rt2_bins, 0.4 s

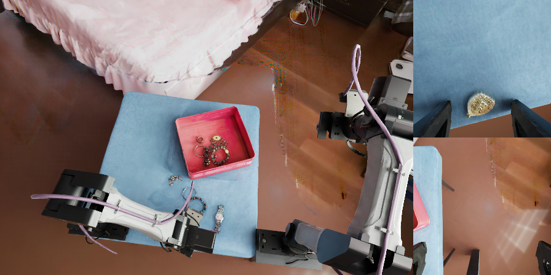R 278 -360 312, 47 -2 -88, -2 -100 1, 90. L -29 37 15, -1 0 -100, -34 -94 0, 50. Camera -104 -30 908, 46 3 -89, 11 -99 2

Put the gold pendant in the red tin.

0 128 128 128 128 128 128 0 128 128 128 128 128 128 113
